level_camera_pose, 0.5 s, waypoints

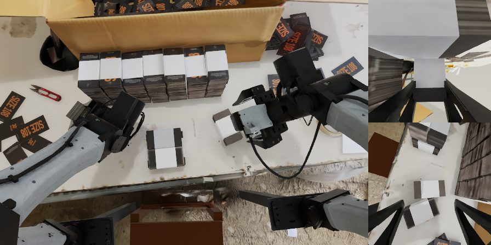R 155 618 143, -51 86 -5, -36 -16 92, 97. L -272 636 167, -68 58 45, -56 -1 -83, 46. Camera 707, 0 97 22, 100 0 0
R539655286449586495464484592097 L432659292432558545444499417046

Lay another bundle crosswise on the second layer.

R539655286449586495464484592098 L435639289432557545445500416033
